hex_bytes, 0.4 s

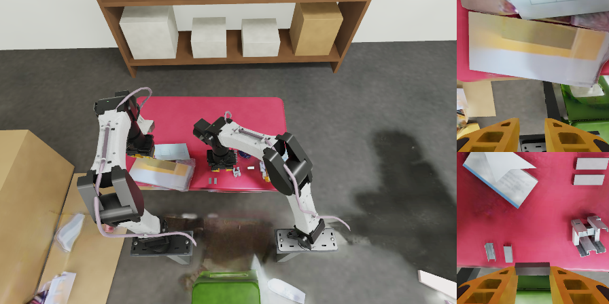R -31 846 410, 1 100 -3, 100 -1 5, 24. L -292 730 406, 1 100 -1, 100 -1 -7, 17. Camera 910, -1 87 49, 100 1 0

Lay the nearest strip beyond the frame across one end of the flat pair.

6D26B79057CD7D080ADE2800800800800800800D19
